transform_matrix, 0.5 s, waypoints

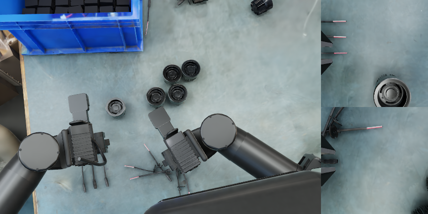R 226 -14 41, 0 1 -100, 33 -94 0, 21. L 301 207 63, 9 0 -100, 1 -100 0, 19. Camera 164 47 955, 24 -5 -97, -19 -98 0
right matrix: 0.943 0.332 0.004 0.226 0.332 -0.943 0.005 -0.014 0.005 -0.004 -1.000 0.041; gripper: 0.021
left matrix: 0.996 0.010 0.088 0.301 0.010 -1.000 0.002 0.207 0.088 -0.001 -0.996 0.063; gripper: 0.019

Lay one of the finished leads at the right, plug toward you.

right matrix: 0.942 0.337 0.005 0.225 0.337 -0.942 0.002 -0.014 0.006 0.000 -1.000 0.014; gripper: 0.017
left matrix: 0.996 0.013 0.088 0.301 0.012 -1.000 0.006 0.207 0.088 -0.005 -0.996 0.063; gripper: 0.020
